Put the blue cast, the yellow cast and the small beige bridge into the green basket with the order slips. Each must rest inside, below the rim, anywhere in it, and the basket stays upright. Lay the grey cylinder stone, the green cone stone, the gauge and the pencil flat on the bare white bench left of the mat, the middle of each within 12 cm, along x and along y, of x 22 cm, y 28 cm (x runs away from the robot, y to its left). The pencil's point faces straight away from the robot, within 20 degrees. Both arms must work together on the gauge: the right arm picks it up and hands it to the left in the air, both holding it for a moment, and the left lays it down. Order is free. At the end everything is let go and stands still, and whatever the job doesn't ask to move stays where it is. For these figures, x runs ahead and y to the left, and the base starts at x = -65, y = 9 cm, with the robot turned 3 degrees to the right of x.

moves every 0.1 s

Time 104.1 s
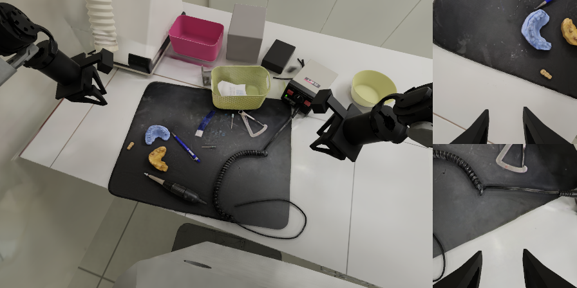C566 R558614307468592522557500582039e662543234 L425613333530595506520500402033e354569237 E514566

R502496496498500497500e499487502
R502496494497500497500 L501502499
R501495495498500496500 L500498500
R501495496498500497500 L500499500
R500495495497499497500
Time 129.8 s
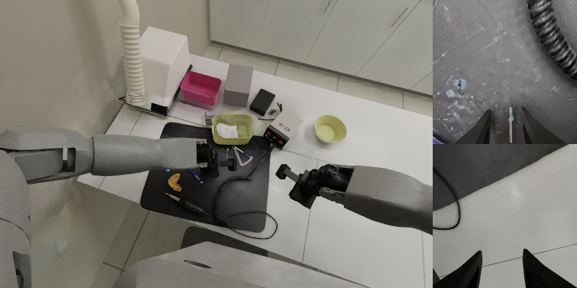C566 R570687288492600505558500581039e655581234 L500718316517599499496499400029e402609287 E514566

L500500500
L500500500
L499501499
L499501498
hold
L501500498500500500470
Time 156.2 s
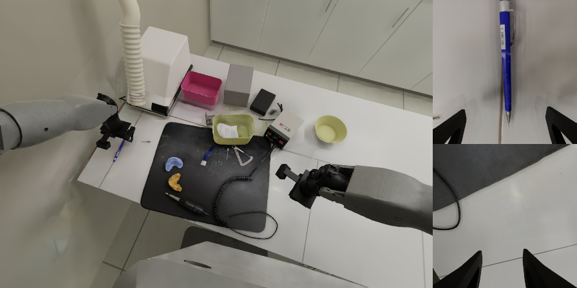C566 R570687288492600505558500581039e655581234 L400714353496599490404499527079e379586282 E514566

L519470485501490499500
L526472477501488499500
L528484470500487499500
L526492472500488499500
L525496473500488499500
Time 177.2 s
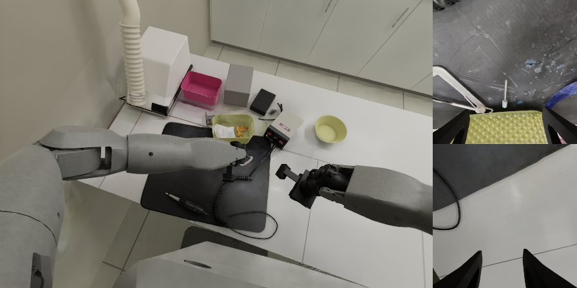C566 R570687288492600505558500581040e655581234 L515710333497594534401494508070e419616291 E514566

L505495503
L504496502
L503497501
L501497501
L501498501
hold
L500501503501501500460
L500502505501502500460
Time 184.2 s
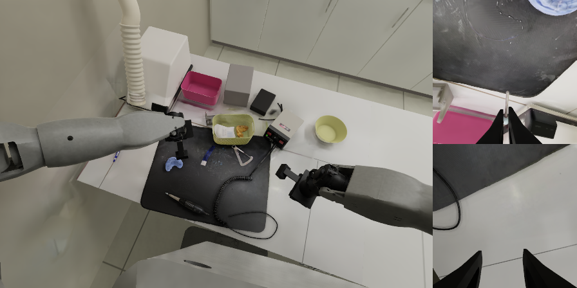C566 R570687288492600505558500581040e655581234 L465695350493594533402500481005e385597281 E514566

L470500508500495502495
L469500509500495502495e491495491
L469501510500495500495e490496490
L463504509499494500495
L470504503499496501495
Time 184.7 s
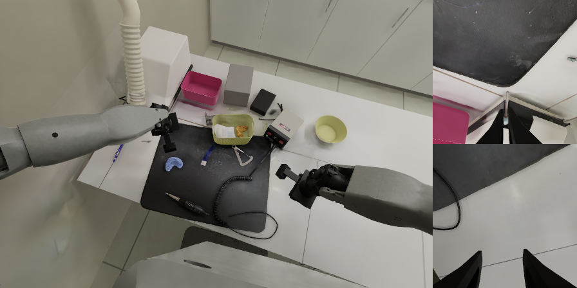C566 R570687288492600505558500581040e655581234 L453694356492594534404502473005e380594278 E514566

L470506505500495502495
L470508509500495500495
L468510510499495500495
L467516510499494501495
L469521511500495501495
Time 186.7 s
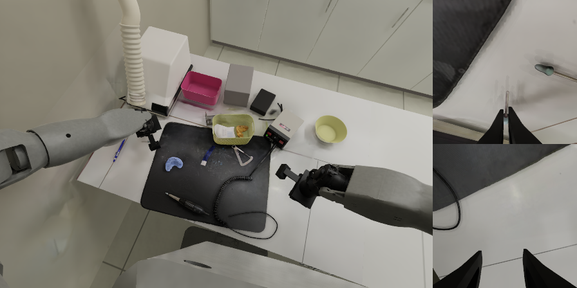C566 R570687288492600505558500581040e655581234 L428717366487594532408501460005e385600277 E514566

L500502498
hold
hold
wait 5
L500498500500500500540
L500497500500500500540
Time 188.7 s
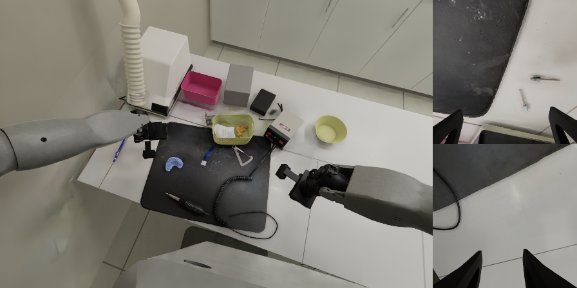C566 R570687288492600505558500581040e655581234 L438705350499597523400500494083e376591274 E514566

L515494485496517500500
L515495484495517500500
L516495485496517500500
L516495485496517500500
L516496484496516501500
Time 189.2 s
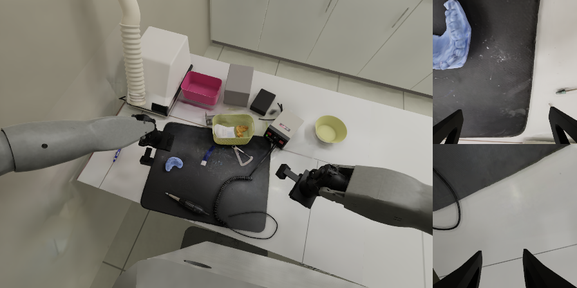C566 R570687288492600505558500581040e655581234 L446705340504599514403500525083e376590275 E514566

L516496485496516502500
L518498484496517501500
L520499484496517501500
L519500485496516501500
L517501488497513501500
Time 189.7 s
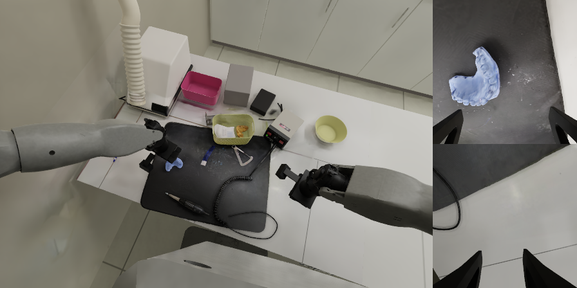C566 R570687288492600505558500581040e655581234 L452707331502600504415500552083e378590277 E514566

L514500492498510501500
L510498497499506500500
L508498498500505500500e505494511
L506499498500505501500e505493511
L509497501500506500500
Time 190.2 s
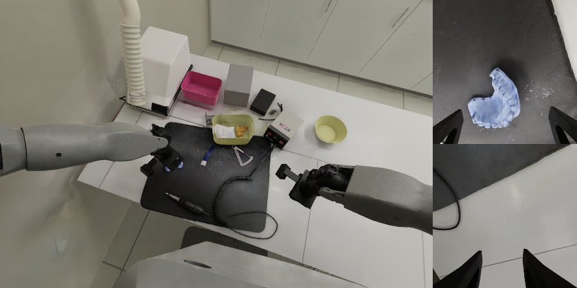C566 R570687288492600505558500581040e655581234 L455709325500600500422500562083e380590280 E514566

L512494505500505499500
L508495503500503500500
L506498500500503500500
L506499498500504500500
L506499498500504500500
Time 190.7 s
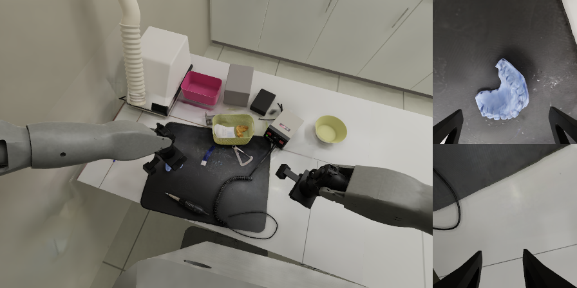C566 R570687288492600505558500581040e655581234 L458709325500600500426500567083e381591282 E514566

L505498500
L504497503
L502496504
L502497503
L502497503
L501498502
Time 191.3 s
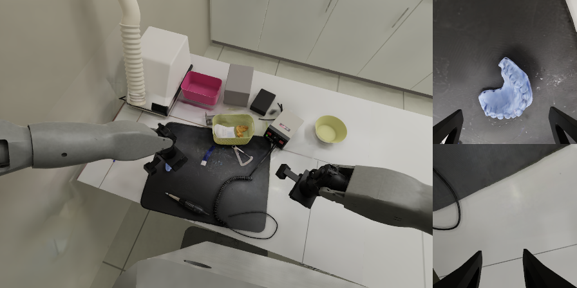C566 R570687288492600505558500581040e655581234 L458709325500600500427500568083e382591282 E514566

L501498501
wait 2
L502501501500498500500
L503504502500496500500
L503506499499496500500
L502507500
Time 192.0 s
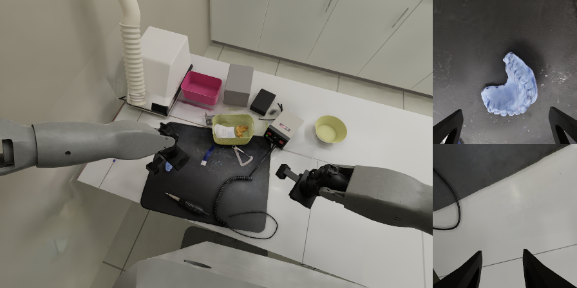C566 R570687288492600505558500581040e655581234 L460710325500600499425500567083e383592283 E514566

L500508499500498500500
L500508498
L500508497
L499508498
L499507499
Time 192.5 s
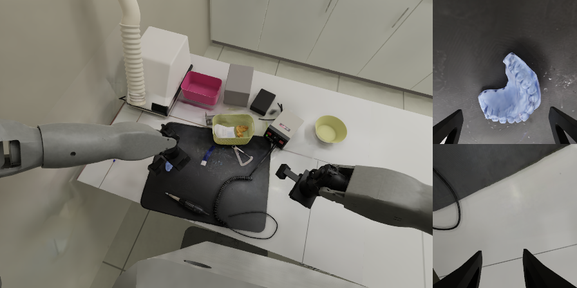C566 R570687288492600505558500581040e655581234 L460713326500600500424500565083e384594283 E514566

L499508498
L499508498
L499508498
L499508497
L499509498
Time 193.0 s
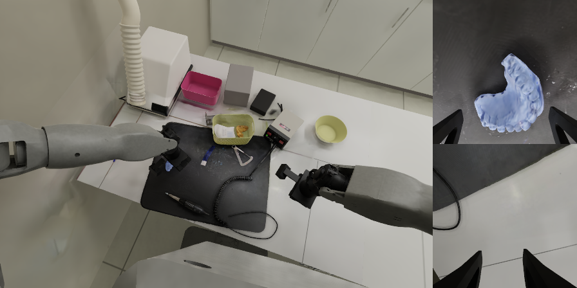C566 R570687288492600505558500581040e655581234 L461716327500600500424500565083e385595283 E514566

L500508497
L499505498
L499502498
L498501498
L499501498
L498501498
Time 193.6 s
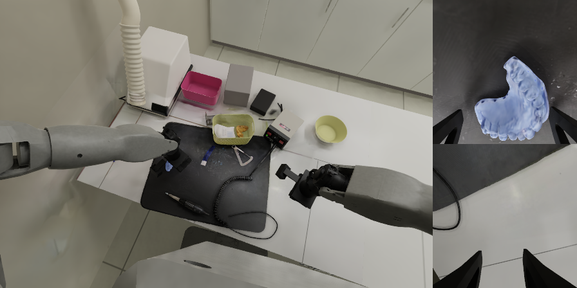C566 R570687288492600505558500581040e655581234 L461717326500600500424500565083e386596283 E514566

L499501499
hold
hold
hold
hold
L500499499500499500460
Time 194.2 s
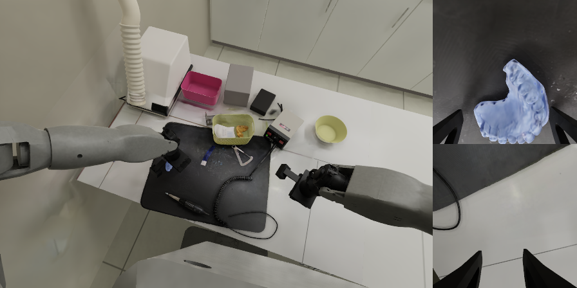C566 R570687288492600505558500581040e655581234 L461718326500600500424500565083e386596283 E514566

L500499500500499500460
L500499499500500500460
L500499499500500500460
L500499501500500500460
L500499500500500500460
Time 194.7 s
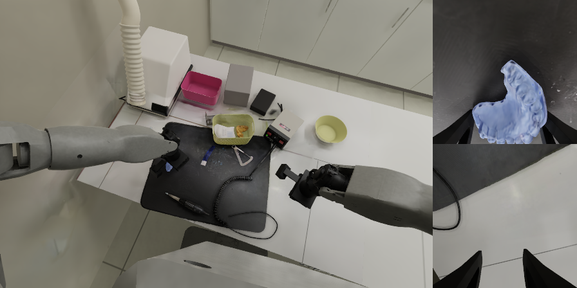C566 R570687288492600505558500581040e655581234 L460718326500600500424500565061e386596283 E514566

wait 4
L500491501
L501483501
L506472504501497500490
L508464510502496501490
L517456518503494500490
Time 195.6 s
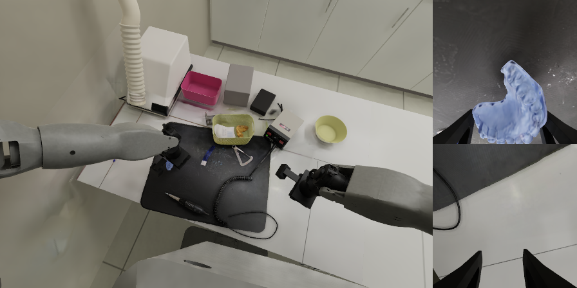C566 R570687288492600505558500581040e655581234 L463708326499600501421499561061e385594283 E514566

L524452521504493500490
L533457525505491501490
L539464528505489501490e521496526
L542476527505489500490e527499528
L541479529505490500490
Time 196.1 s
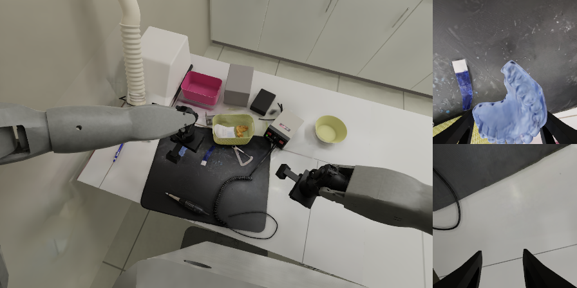C566 R570687288492600505558500581040e655581234 L475693336495600506412493546061e389592290 E514566

L537484528505491501490
L523489518504495501490
L524494516503495501490
L526495521503492502490
L533496524504490502490e534506519
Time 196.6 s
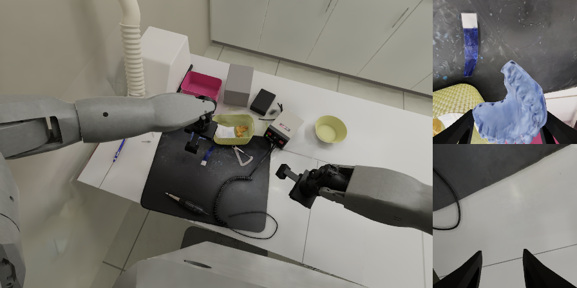C566 R570687288492600505558500581040e655581234 L488690347489599512406486531061e402597298 E514566

L529494518504494500490e526502516
L529493519504495500490
L527497522503492502490
L528499524503490503490
L529495517503494500490
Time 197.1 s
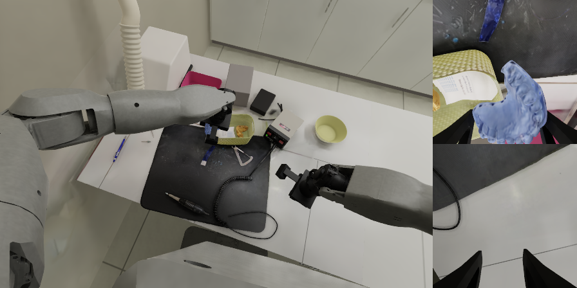C566 R570687288492600505558500581040e655581234 L500690356484597515403481517061e416600304 E514566

L527495514503496500490
L520497513502495501490
L515498515502495502490
L515496512502496501490
L514495509502497500490
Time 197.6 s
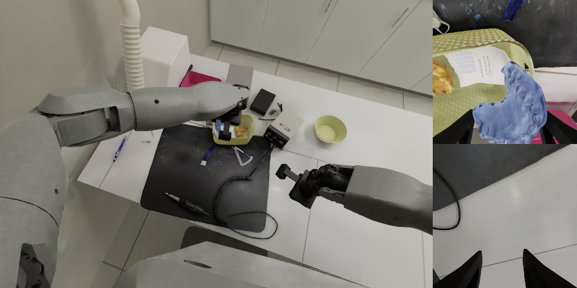C566 R570687288492600505558500581040e655581234 L509690361481597517403479509061e426603307 E514566

L512496508501498500490
L508496508501498501490
L508496508501498501490
L509496507501498500490
L510496507501498500490
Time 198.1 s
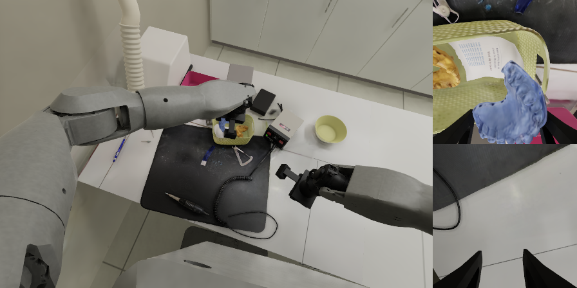C566 R570687288492600505558500581040e655581234 L512691363479596517403478506061e431604308 E514566

L507495506
L505495505
L502495504
L501495503
L501495503
L501496503
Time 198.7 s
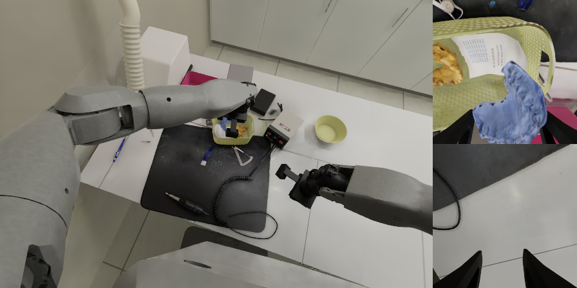C566 R570687288492600505558500581040e655581234 L513691364479596517403478505061e433604308 E514566

L501496503
L501497502
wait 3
L499502499
L499505499
L499506499
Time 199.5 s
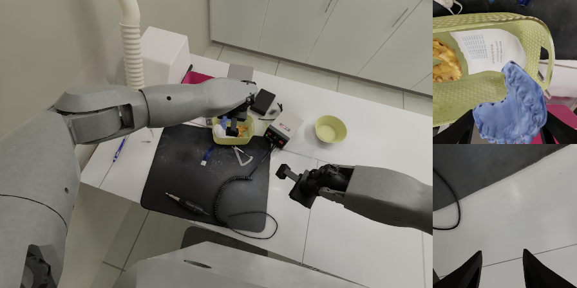C566 R570687288492600505558500581040e655581234 L513690365479596518403478504061e433603308 E514566

L499507498
L499508498
L499507498
L498509497
L499510497
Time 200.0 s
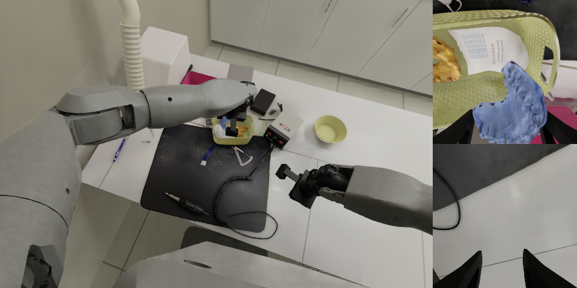C566 R570687288492600505558500581040e655581234 L513692366479596518402478504061e434604308 E514566

L499509497
L500508497
L500508497
L500508498
L500509497
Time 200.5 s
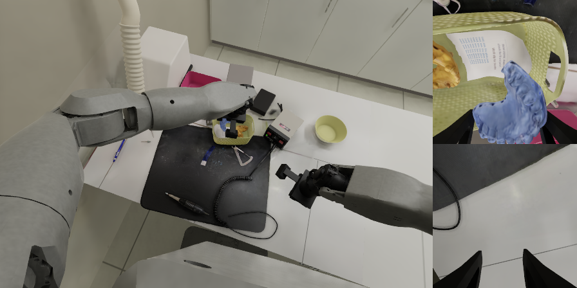C566 R570687288492600505558500581040e655581234 L513695366479596518402478504061e435605308 E514566

L500509497
L500508497
L499509498
L499509498
L499508497
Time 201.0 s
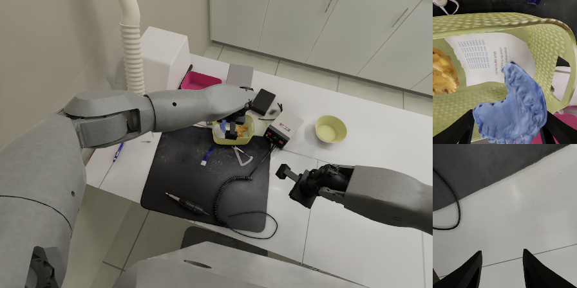C566 R570687288492600505558500581040e655581234 L513699366479596518402478504061e436606307 E514566

L500509497
L500509498
L500508497
L500508497
L500509497
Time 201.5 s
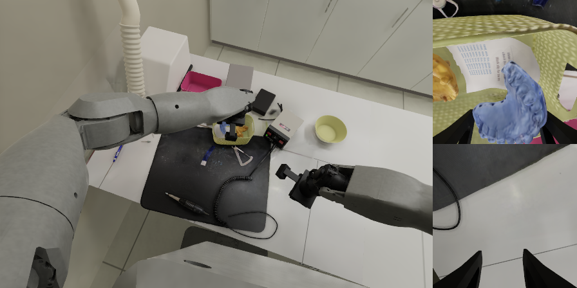C566 R570687288492600505558500581040e655581234 L513702366479596518402478504061e437607306 E514566

L499508497
L499509497
L500509497
L500508497
L500508497
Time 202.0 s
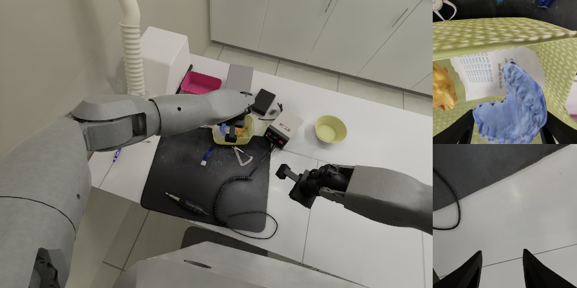C566 R570687288492600505558500581040e655581234 L513705366479596518402478504061e439608306 E514566

L500509497
L499509498
L500509497
L500509497
L500508497
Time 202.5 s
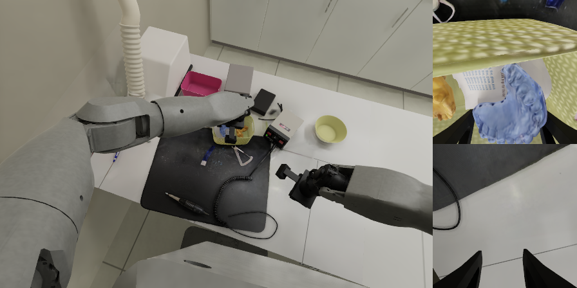C566 R570687288492600505558500581040e655581234 L513708366479596518402478504061e440610305 E514566

L500508497
L499509497
L499509497
L499509496
L500510496
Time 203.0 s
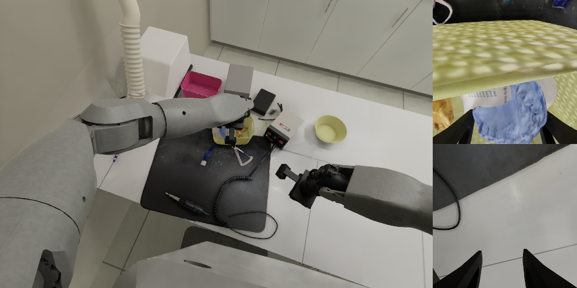C566 R570687288492600505558500581040e655581234 L513711367479596518402478503061e441610305 E514566

L500500500
L500500500500500500490
hold
L499502498
R500499500500500500493 L499501498500500500514
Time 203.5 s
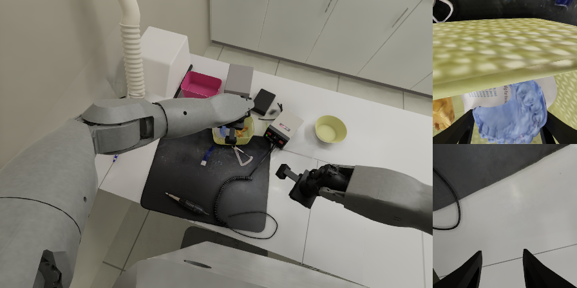C566 R570687288492600505558500581038e655581234 L513711367479596518403478503061e442610305 E514566

R500499500500500500493 L499500499500500500512
L499492499500500500511
L499483499
L498472498499499500500
L495464500
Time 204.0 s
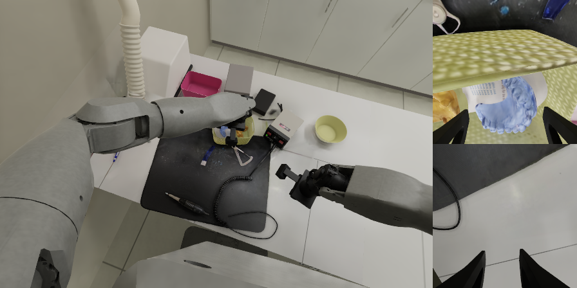C566 R570687288492600505558500581033e655581234 L513707364478596517403477504071e440610305 E514566

L495474505
L492475502499496499500
L489470497496493499500
L490475496497495499500
L485479496496492499500
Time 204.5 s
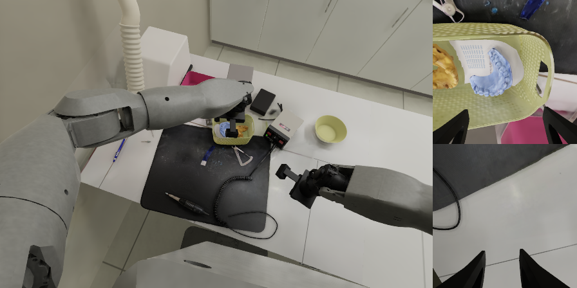C566 R570687288492600505558500581033e655581234 L511693363480597512402480498071e432605307 E514566

L481478491494488498500
L475483489492485497500
L471491488491484497500
L470498484490483497500
L469501482490483497500
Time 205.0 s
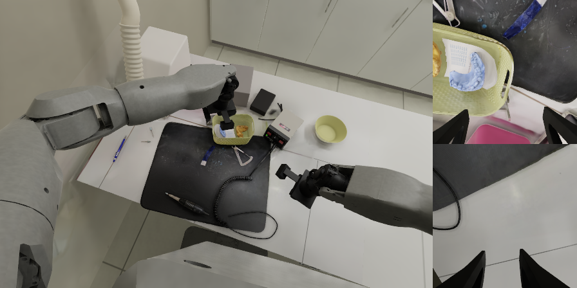C566 R570687288492600505558500581033e655582234 L500684359486599491406484471071e421603304 E514566

R496501504501502502500 L470501482491483495500
R492503508502503503500 L471500483491483495500
R487506513503506505500e493522490 L469500484492483495500
R482507516504507507500e491528487 L470501484492483494500e467491485
R476511519505510510500e488532487 L471502483492484493500e466491484
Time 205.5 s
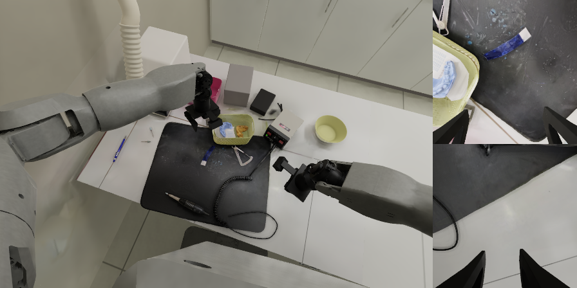C566 R565687296485598512565500576033e653588232 L488684350503597474417488446071e407602297 E514566

R472516519505512511500e485532491 L470500487494485494500
R477514510503509508500 L478502489496490497500
R477510510503508507500 L480502487495490496500
R475506517505510509500 L480501486495486493500
R484502518505507506500 L484501488496490495500
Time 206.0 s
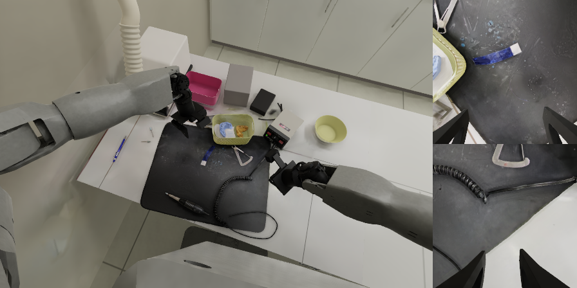C566 R554692304474593525577505564033e647599230 L480683345520593469429492430071e395599290 E514566

R481504515505507506500 L474504488496490496500
R477504520506510507500 L475502487495486493500
R482504515505507505500 L481503488496490495500
R478508510504506506500 L475505487497490496500
R477510519507509507500 L478503487497487493500
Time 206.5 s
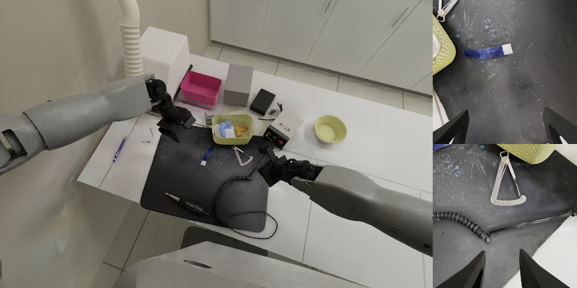C566 R545694314469587539584506553033e641606231 L472684341537588470444496417071e385596281 E514566

R485510514505508505500 L482503486496490495500
R480512512504507505500e481522497 L477505487497491496500
R478515517506509506500e476526496 L479503488498488493500
R482518515506508504500 L481504487498490494500
R480518505504505504500 L476506485498491495500
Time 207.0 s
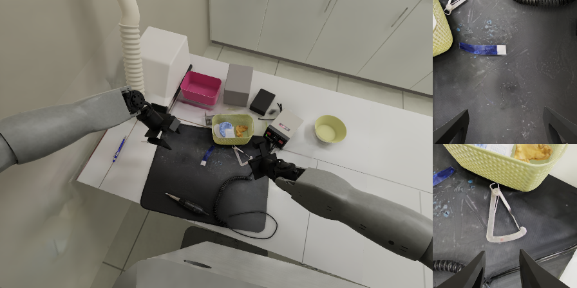C566 R536700323468579552591509541033e632616231 L462686336552582475461497408071e376592272 E514566

R484514508504505504500 L481503488498490493500
R489513510504505502500 L483503487498491493500
R494508507502503501500 L485504490499495497500
R494505505502502501500 L488503492499496498500
R496505505502502501500 L492500494500495496500
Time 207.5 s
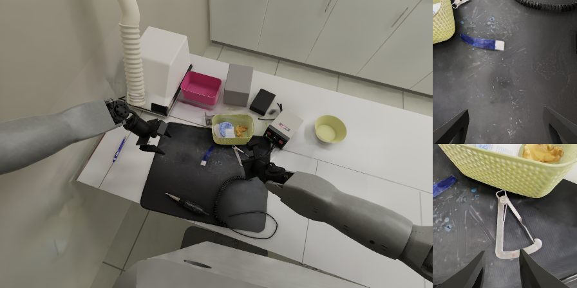C566 R532706326469576558592510537033e626621231 L456687333562577482473499404071e370588266 E514566

R497505505502502501500 L492500494500495496500
R496505503 L490502492499496497500
R497503503501501501500 L492501494500497498500
R499501502 L493501494500497498500
L493501495500497498500
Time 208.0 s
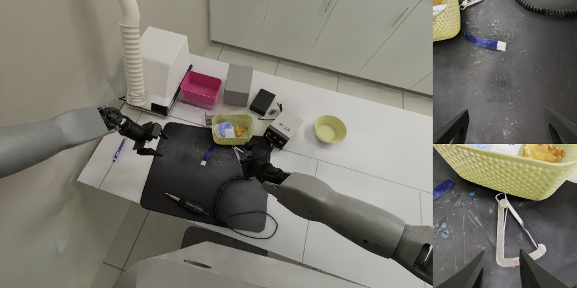C566 R531708327469574559593511535033e624623231 L453688331566574486480500402071e368586263 E514566

L493501495500497498500
R501498501 L496500496
L498499497
L500498499
L500498499
L500498499
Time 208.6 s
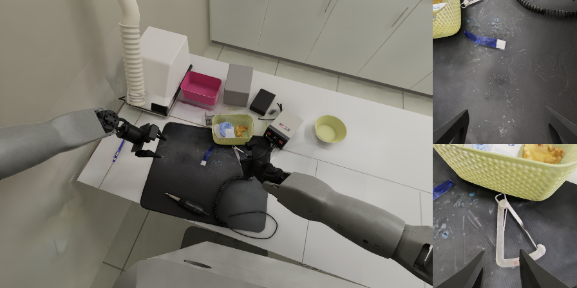C566 R531707327469574560593511535033e624623231 L452688330568573488482500402071e367585262 E514566

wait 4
R498501502
R496503503
R495503503
R493502503
R492503503
